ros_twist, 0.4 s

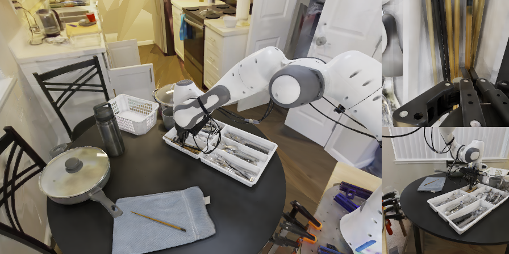R 745 2 28, 3 6 -100, -19 98 5, 5. Camera 198 559 785, 51 -58 -63, -76 -65 -1

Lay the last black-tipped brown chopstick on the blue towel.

twist: {linear: {x: -0.024, y: 0.038, z: 0.152}, angular: {x: -0.01, y: 0.02, z: 0.02}}
gripper: {position: 0.000}
